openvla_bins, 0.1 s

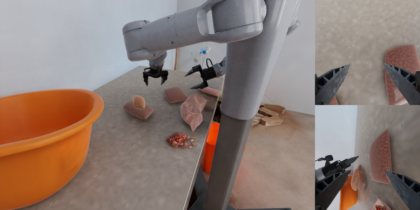R 189 -138 1080, -89 37 25, 45 79 43, 82. L -17 -118 1083, -10 60 79, 98 -10 19, 83. Camera 486, 0 -88 -47

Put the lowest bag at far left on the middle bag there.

128 129 129 127 128 129 254 129 129 129 128 128 127 255
